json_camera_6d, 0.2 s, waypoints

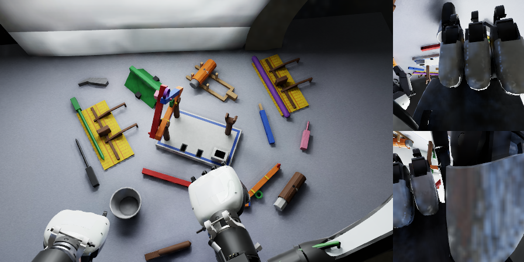R 45 163 659, -8 40 91, 20 91 -37, 34, tips 23 102 80, 26 46 88, 23 74 8, 40 72 -2, 58 70 -13. L -191 257 598, 37 67 64, -11 -65 75, 98, tips 30 -136 69, 32 -13 82, 15 -76 6, 30 -74 -6, 46 -72 -18. Camera 744, 0 -40 -92
{"right": {"position": [0.045, 0.163, 0.659], "rotation": [0.977, -0.151, 0.153, 0.199, 0.906, -0.374], "gripper": 0.034, "thumb": [0.023, 0.102, 0.080], "index": [0.026, 0.046, 0.088], "middle": [0.023, 0.074, 0.008], "ring": [0.040, 0.072, -0.002], "little": [0.058, 0.070, -0.013]}, "left": {"position": [-0.191, 0.257, 0.598], "rotation": [-0.921, 0.351, 0.171, -0.110, -0.654, 0.749], "gripper": 0.098, "thumb": [0.030, -0.136, 0.069], "index": [0.032, -0.013, 0.082], "middle": [0.015, -0.076, 0.006], "ring": [0.030, -0.074, -0.006], "little": [0.046, -0.072, -0.018]}}

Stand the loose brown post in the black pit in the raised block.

{"right": {"position": [0.015, 0.189, 0.653], "rotation": [0.960, -0.168, 0.222, 0.244, 0.893, -0.379], "gripper": 0.031, "thumb": [0.023, 0.102, 0.080], "index": [0.026, 0.046, 0.088], "middle": [0.023, 0.074, 0.008], "ring": [0.040, 0.072, -0.002], "little": [0.058, 0.070, -0.013]}, "left": {"position": [-0.196, 0.264, 0.601], "rotation": [-0.914, 0.373, 0.163, -0.122, -0.633, 0.765], "gripper": 0.098, "thumb": [0.030, -0.136, 0.069], "index": [0.032, -0.013, 0.082], "middle": [0.015, -0.076, 0.006], "ring": [0.030, -0.074, -0.006], "little": [0.046, -0.072, -0.018]}}
